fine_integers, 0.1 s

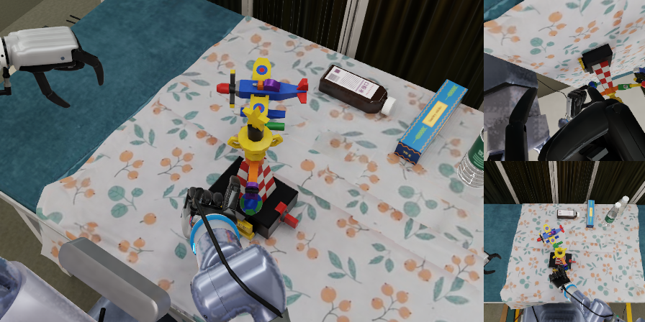R 369 4 149, 100 -2 3, 4 32 -95, 0, tips -35 83 124, -35 109 130, -33 84 80, -50 84 71, -68 90 65. L 361 325 167, -12 -75 -66, 89 -37 26, 62, tips 47 50 131, 50 130 139, 39 83 79, 54 84 68, 70 91 59. Camera 9 -247 822, 48 32 -82, 55 -83 0
36949,408,14877,-9356,13358,-9965,0,-3506,8319,12383,-3476,10876,13030,-3316,8384,7952,-4975,8420,7125,-6766,8967,6452,36133,32459,16664,20655,12045,-6913,6165,4666,4984,13050,5013,13004,13863,3917,8309,7948,5392,8449,6843,6990,9131,5895

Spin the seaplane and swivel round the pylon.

37182,-475,14630,-9320,13424,-9994,0,-3508,8310,12387,-3472,10857,13020,-3315,8384,7951,-4979,8419,7135,-6765,8967,6451,36140,32473,16660,20639,12045,-6914,6950,4667,5055,13051,5017,12935,13852,3928,8307,7963,5394,8449,6845,6991,9131,5896
